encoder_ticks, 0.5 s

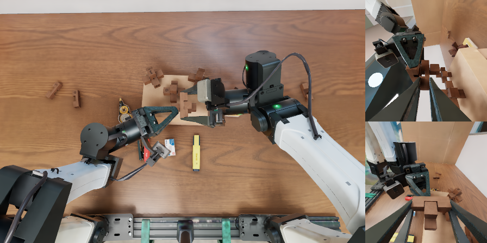R joints 17 93 56 -6 -67 -47, 309 0 216, 2 96 -27, 99 1 12, 61. L joints -18 100 20 84 49 91, 301 32 193, 42 -91 4, 11 0 -99, 17. Camera 145 4 705, 25 1 -97, 0 -100 -1
2241,3111,2681,1985,1284,1508,61,1839,3185,2280,3002,2605,3088,17

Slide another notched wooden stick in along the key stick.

2244,3127,2688,1979,1290,1506,20,1839,3185,2280,3002,2604,3087,0
